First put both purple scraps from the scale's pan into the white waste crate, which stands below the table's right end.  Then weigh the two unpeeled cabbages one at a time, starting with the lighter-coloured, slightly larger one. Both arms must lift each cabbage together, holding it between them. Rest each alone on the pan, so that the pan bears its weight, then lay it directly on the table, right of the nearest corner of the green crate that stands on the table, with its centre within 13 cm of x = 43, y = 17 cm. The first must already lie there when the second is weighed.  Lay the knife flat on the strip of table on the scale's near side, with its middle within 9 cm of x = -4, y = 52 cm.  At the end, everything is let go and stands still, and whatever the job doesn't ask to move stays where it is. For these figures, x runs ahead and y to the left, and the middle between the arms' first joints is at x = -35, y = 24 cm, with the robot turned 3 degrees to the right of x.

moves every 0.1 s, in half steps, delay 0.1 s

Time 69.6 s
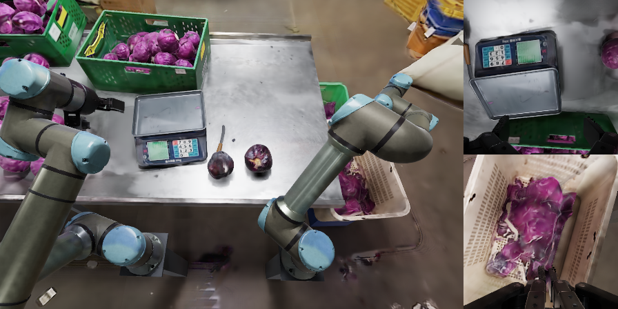C561 R668756423498599488405494469007 L405653379503588548400501504088

R548716460488506502493
R532710446490506503493
R522726430488508502493
R515702435490506503493
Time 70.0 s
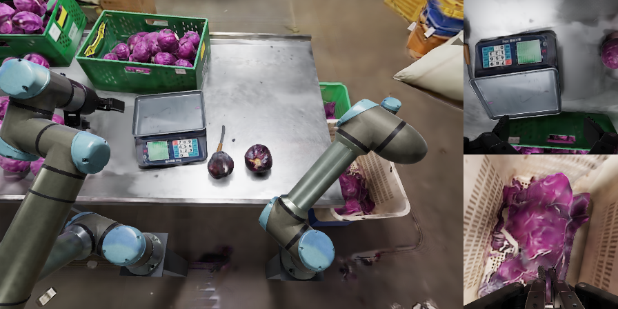C561 R676795415496598481404491473007 L405653379503588548400501504088

R503676434490506503493
R492674428492504503493
R485714405489506505493
R481660423492504503493
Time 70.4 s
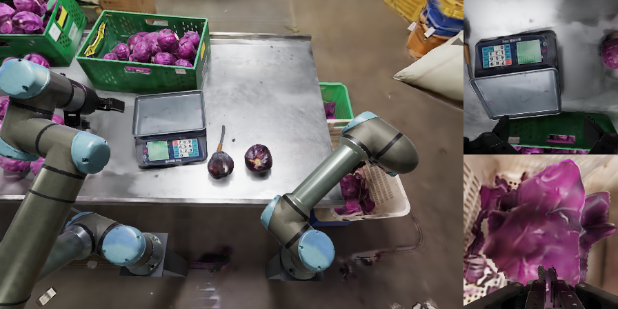C561 R677832402493597475403487478007 L405653379503588548400501504088

R483600449494504501493
R491544477
R499512494
hold
